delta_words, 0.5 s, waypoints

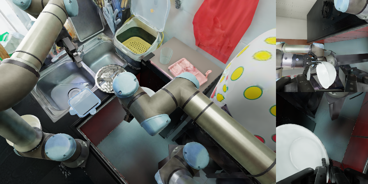R -8 689 270, 7 99 11, -44 13 -89, 6. L -259 564 459, 58 38 -72, -26 92 28, 60. Camera 970, 1 88 48, 100 -1 0

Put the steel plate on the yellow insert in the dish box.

R right 0 close 6 L right 20 down 174 away 68 tipaway 13 cw 7 tipleft 25 open 1
